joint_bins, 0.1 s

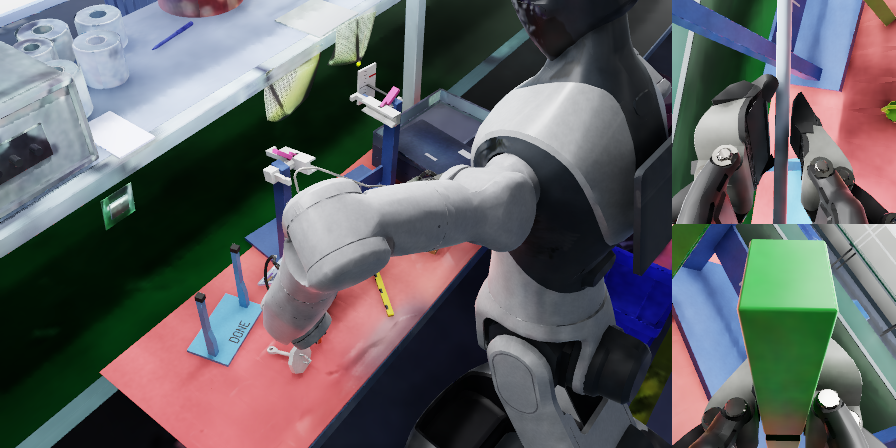R joints -55 -35 3 -110 -94 37 -6, 342 -31 170, 69 72 2, 51 -50 70, 11. L joints 101 23 -49 -118 63 23 41, 316 299 228, 59 -71 -39, -70 -21 -68, 7. Camera -311 890 1140, 49 -52 -69, -73 -69 0

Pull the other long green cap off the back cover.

127 126 129 129 132 128 128 0 128 129 129 131 124 122 131 0
